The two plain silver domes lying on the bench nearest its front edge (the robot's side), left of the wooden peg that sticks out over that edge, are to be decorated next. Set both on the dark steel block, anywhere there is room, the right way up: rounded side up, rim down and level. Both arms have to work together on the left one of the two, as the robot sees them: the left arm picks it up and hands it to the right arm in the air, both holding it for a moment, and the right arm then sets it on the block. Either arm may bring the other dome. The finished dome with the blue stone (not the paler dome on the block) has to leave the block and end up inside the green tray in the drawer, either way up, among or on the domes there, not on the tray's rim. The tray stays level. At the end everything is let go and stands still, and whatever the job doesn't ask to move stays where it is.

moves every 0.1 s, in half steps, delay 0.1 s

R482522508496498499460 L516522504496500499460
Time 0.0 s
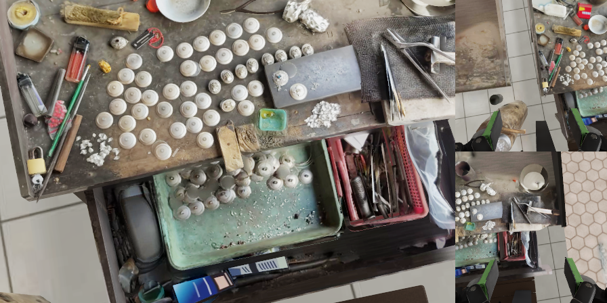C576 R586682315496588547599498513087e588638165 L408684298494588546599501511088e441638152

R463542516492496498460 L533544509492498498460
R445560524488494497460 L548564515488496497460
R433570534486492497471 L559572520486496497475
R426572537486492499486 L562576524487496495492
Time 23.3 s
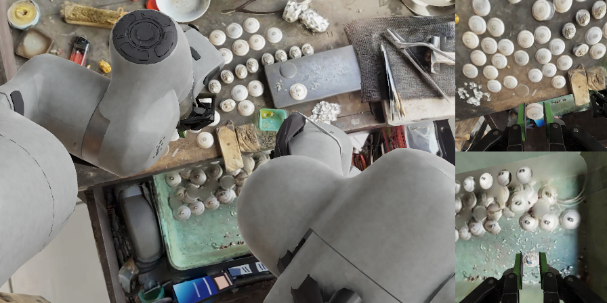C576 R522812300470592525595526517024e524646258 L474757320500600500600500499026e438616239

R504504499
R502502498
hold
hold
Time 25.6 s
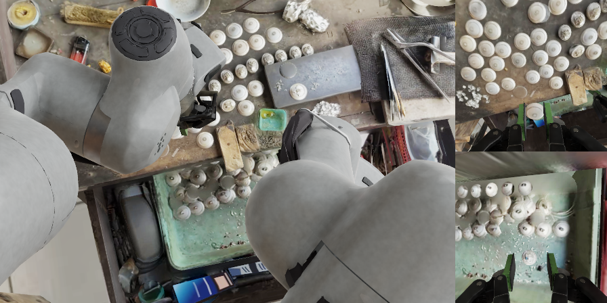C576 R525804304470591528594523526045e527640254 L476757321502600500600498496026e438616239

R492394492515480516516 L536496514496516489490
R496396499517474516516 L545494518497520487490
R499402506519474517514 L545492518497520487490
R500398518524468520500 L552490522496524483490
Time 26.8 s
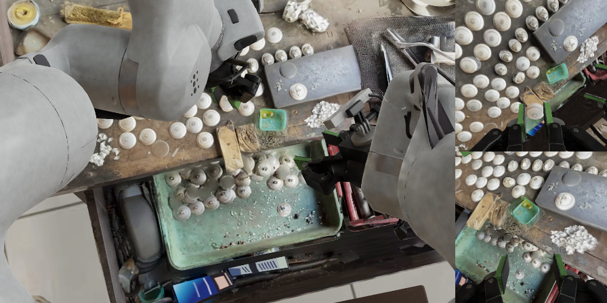C576 R529772319444574536569518570061e556619249 L497754332524597493589476462026e437622252

R490422535532468522500 L540488521495520485490
R472416543536462523500 L539488519497520485490
R459412552538462523500 L535488518497518487490
R463426545530472519500 L524492512496512489490
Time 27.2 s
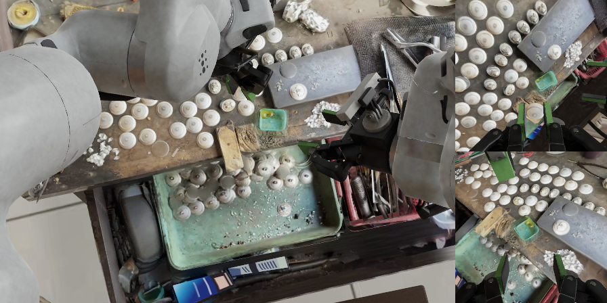C576 R527764324432565535555513582061e562618250 L503753335529595490584470454026e437624256

R446438539527474516500 L515492505496506491490
R431446534527474514500 L506492501497504493490
R437456527524478512500 L502492500
R435468524519482508500 L500490498
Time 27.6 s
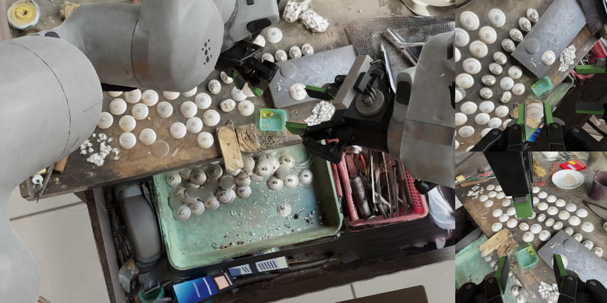C576 R520756330424555533544506590061e563617251 L505753337531594489581468452026e436626258

R437478523515484505500 L500490498
R450486520511488505500 L501490496
R452492520508492502500 L501490496
R457494519506494501500 L501490496
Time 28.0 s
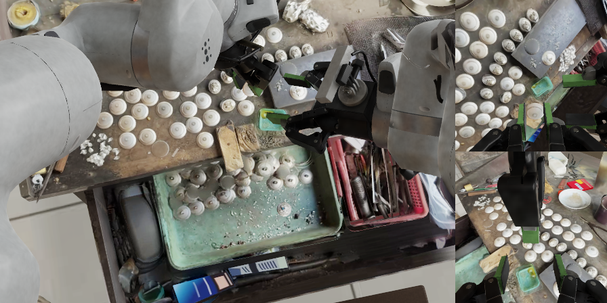C576 R513753333420552531537502593061e561618251 L505753337531594489581468451026e436626258

R457494519505498503500 L501490496
R461494518 L501492496
R465496517 L498492498
R469496518 L498494500
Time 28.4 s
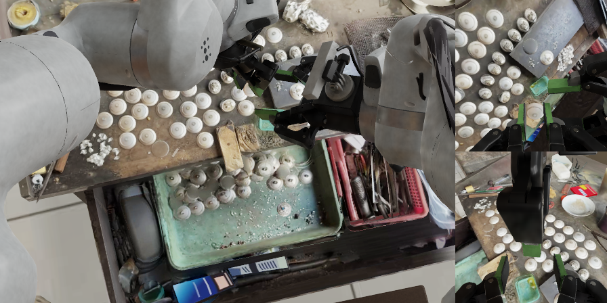C576 R509752334420551530535500594061e559619251 L505752337532594488581467451026e436626258

R471494518
R469494518
R469494518
R474496515
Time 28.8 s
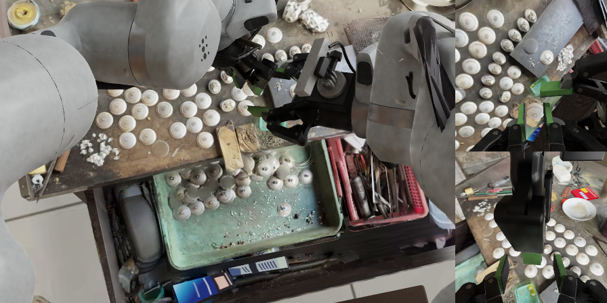C576 R505752335419551530535500594061e557619251 L505752337532594488580466451026e435626258

R480496514e476508497
R485498511e480506496
R489498512
R489496512
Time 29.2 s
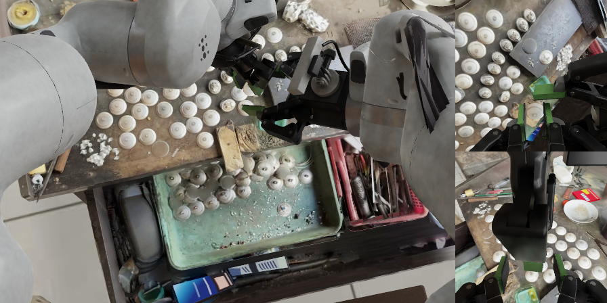C576 R504752335419551530534500594061e556620251 L505752337532594488580466451026e435626258

R493494513
R493492515
R493492513
R493492513
R493492513
R493492513
R493494513
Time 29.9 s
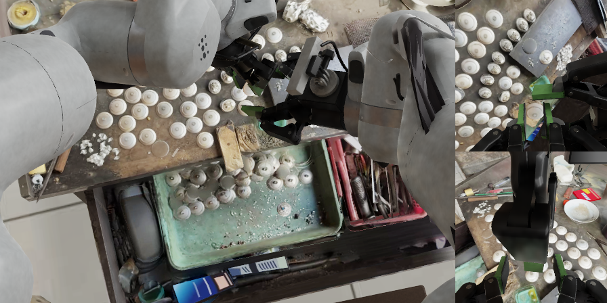C576 R503752335419551530535500594061e555620251 L505752337532594488580466451026e435626258

R491494510
R494498507
R495498503
R497498503
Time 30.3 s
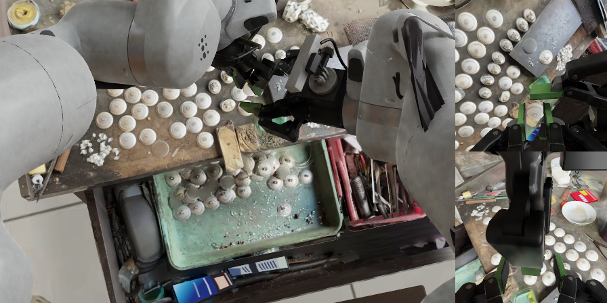C576 R503752336419550531536500593061e555620251 L505752337532594488580466451026e435626258

R497498503
R497498503
R497498503
R495498503
R498498502
R498500502
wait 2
R498500502500500500460
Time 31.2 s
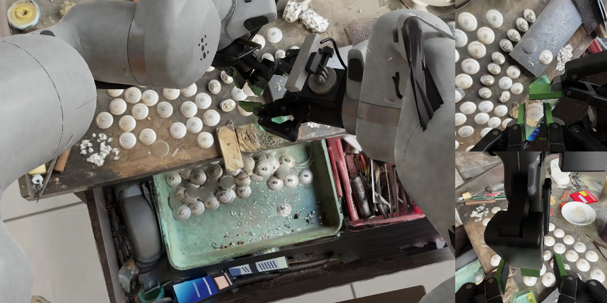C576 R503751337419550531536500593061e555620251 L505752337532594488580466451026e435626258

R498500502500500500460
R498500502500500500460
R500500500500500500460
R500500500500500500471
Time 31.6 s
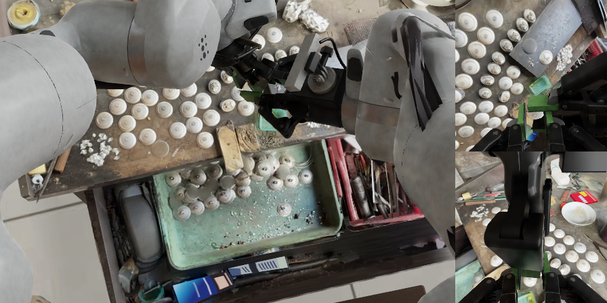C576 R502751337419550531536500593027e554620251 L505752337532594488580466451026e435626258

R502500500500500500473
R502500500500500500473
R502500500500500500473
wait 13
L500500498500500502514
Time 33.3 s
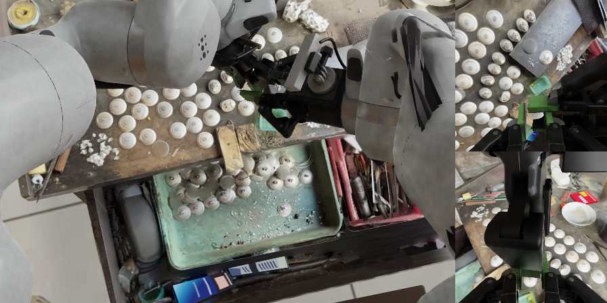C576 R502751337419550531536500593026e554620251 L505752337532594488580466451026e435626258

L500500498500500502510
L500500498500500502510
L500500498500498502505
hold
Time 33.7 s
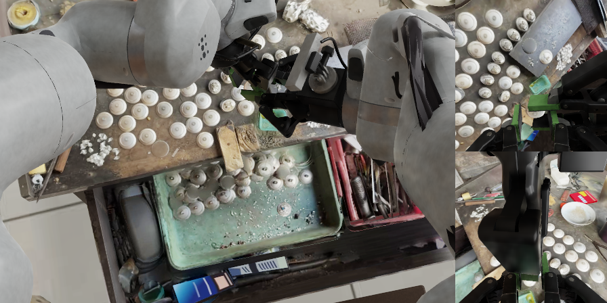C576 R503751337419550531536500593026e554620251 L505752337532594487580466451037e435626258

hold
hold
hold
hold
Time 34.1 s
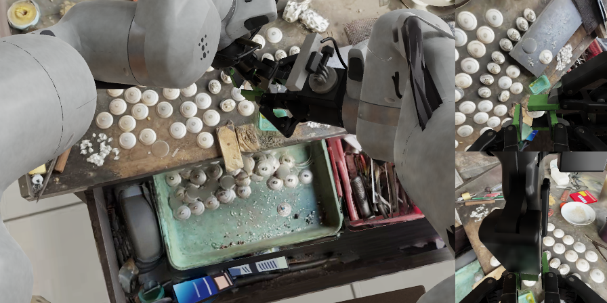C576 R503751337419550531536500593026e554620251 L505752337532594487581466452036e435626258

hold
hold
hold
L498502502
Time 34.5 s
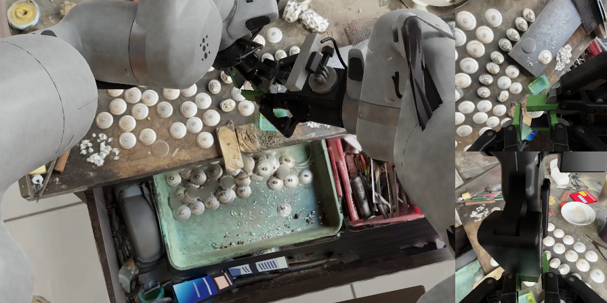C576 R503751337419550531536500593026e554620251 L506752336532594487581466452036e435626258

L495502503
L495502503
L495502503
L495502503
L495502503
L495502503
L495502503
L496502501
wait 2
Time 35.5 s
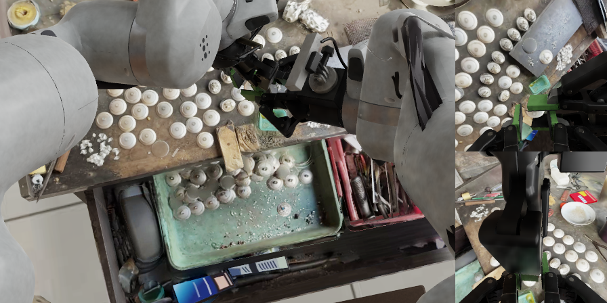C576 R503751337419550531536500593026e554620251 L505752336532594487581466452036e435626258

hold
R502510498 L496490501
R505522497 L493480503
R515530497 L484474500502496502500
R523536499 L478472497501490504500
R548534513 L469486485500476510500
R570528524 L462502471499466514500
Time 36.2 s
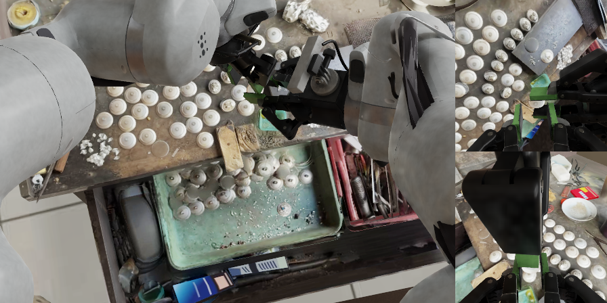C576 R504754337420551531536501593026e552622252 L504749337531594489583468454036e436624256

R561518520 L467508472499472512500
R568510526504496501490 L471512473503474513500
R571508529504494501490 L474512478503474513500
R583508533504494501490 L472514477503470515500
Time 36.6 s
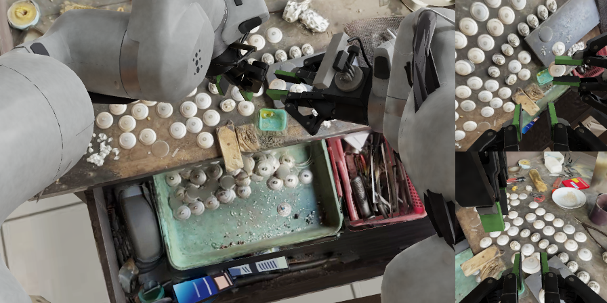C576 R514758340420551531536501593026e551624257 L499749333526596491591472468036e437622251

R564508527 L477510484504478511500
R568514526e479530536 L475512484505476513500
R568520524e476536544 L471514481505472515500
R565522521 L471514481505474513500
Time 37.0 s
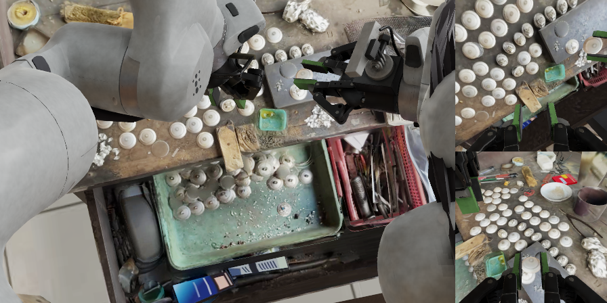C576 R524758344419550531536501593026e551627262 L496751330521598494596478481036e438620248

R565536523 L470518477505468515500
R561546520 L467524474504464519500
R548548515 L460540470503458521505
R535546510 L462548469504458519505
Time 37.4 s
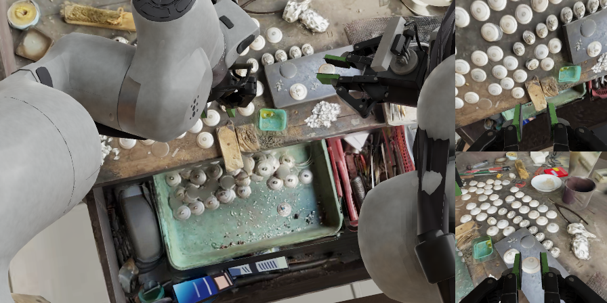C576 R534762348419550531536500593026e548632268 L492754327513599497599487499036e439619246

R518534504500494500490 L471542475503470513505
R506522501 L478542481504478511500
R500514500e478526514 L484540488502482509500
R498508500e479522510 L487542493503484507500
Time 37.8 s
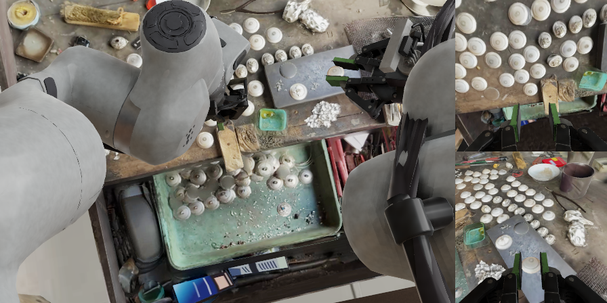C576 R537767349420551530535501594026e546637273 L487760323505600499599495516041e440619245

R500506500 L493542494503488505500
R504506501 L498542498502492502500
R503502503 L502540498502494502500
R503500503 L504538501502494502500
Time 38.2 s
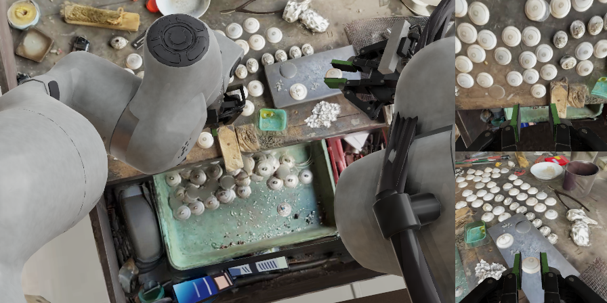C576 R537769348419551528534501594026e544639274 L484764321502600499597498523041e441620246

R503498503e474518498 L504538501502494502500
R503496503e470520497 L504538501
R503498503 L502536500502494500500
L503532503
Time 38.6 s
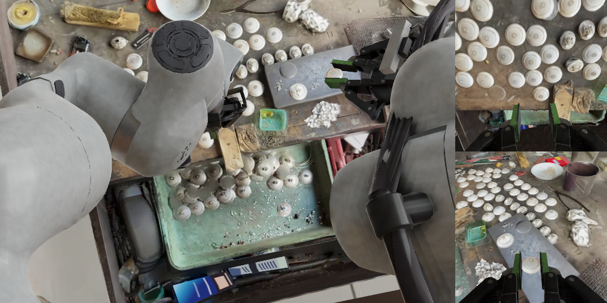C576 R537769348419551528533501594026e544639274 L484766320500600499597500526041e441620248

L505526503
R501498504 L507522504
L507518504
L507518504
